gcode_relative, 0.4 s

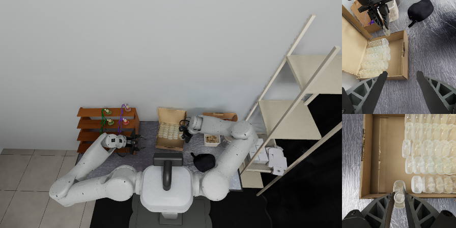R 410 -80 92, 7 36 -93, 99 -11 3, 15. L 314 174 191, 26 -70 -67, -92 3 -38, 51. Camera -170 -35 1308, 54 3 -84, 3 -100 -2

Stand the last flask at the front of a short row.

T1 G91 G1 X5.3 Y4.9 Z-15.2 A0.0 B0.0 C0.0 S0.0
T2 G91 G1 X0.0 Y0.0 Z0.0 A0.0 B0.0 C0.0 S51.9
